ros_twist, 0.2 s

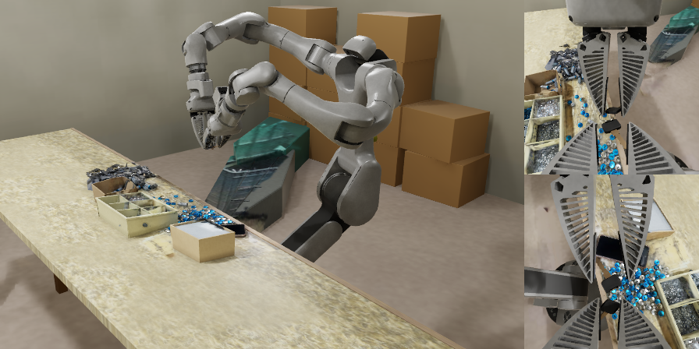R 511 -71 245, -1 37 -93, 100 3 0, 25. L 508 -20 260, 9 -71 -70, -99 -10 -2, 39. Camera 961 1686 797, -32 -88 -34, -94 34 0

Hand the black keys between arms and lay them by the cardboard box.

right_twist: {linear: {x: 0.000, y: 0.000, z: 0.000}, angular: {x: 0.00, y: 0.00, z: 0.00}}
right_gripper: {position: 0.021}
left_twist: {linear: {x: 0.003, y: -0.022, z: -0.021}, angular: {x: 0.00, y: 0.00, z: 0.00}}
left_gripper: {position: 0.040}
